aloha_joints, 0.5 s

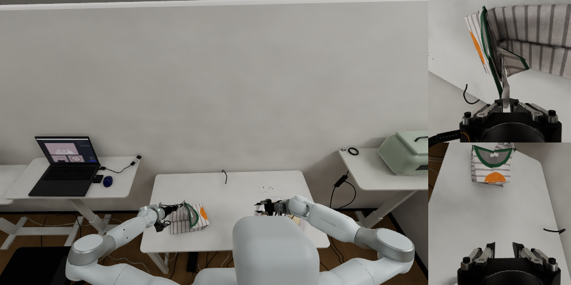R joints 31 20 -84 108 30 -8 -29, 480 -160 213, 35 57 -74, 91 -1 42, 31. L joints -37 -22 107 -93 51 -10 -10, 544 292 155, 59 -48 -65, 4 82 -57, 12. Camera -82 76 1356, 70 0 -72, -2 -100 -2
[-0.638, -0.376, 1.871, -1.626, 0.891, -0.175, -0.176, 0.13, 0.536, 0.349, -1.471, 1.887, 0.525, -0.132, -0.504, 0.34]

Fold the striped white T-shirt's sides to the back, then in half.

[-0.349, -0.440, 1.855, -1.279, 0.773, -0.147, -0.708, 0.00, 0.536, 0.349, -1.471, 1.887, 0.525, -0.132, -0.504, 0.35]
